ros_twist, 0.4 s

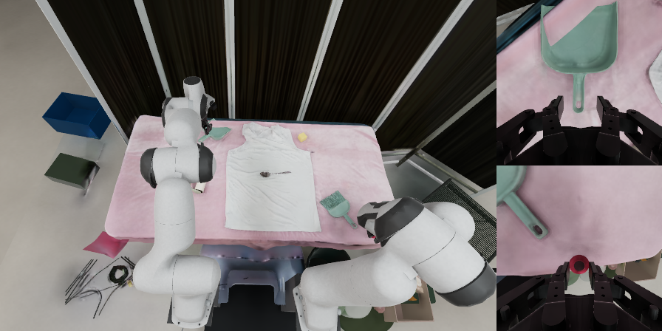R 237 -514 60, -2 -2 -100, -5 -100 2, 26. L 727 311 105, 0 0 -100, -56 -83 0, 45. Camera -89 50 1164, 50 1 -86, 6 -100 2

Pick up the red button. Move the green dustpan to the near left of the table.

right_twist: {linear: {x: 0.000, y: 0.000, z: 0.000}, angular: {x: 0.00, y: 0.00, z: 0.00}}
right_gripper: {position: 0.000}
left_twist: {linear: {x: -0.002, y: -0.001, z: -0.071}, angular: {x: 0.01, y: 0.00, z: 0.03}}
left_gripper: {position: 0.045}
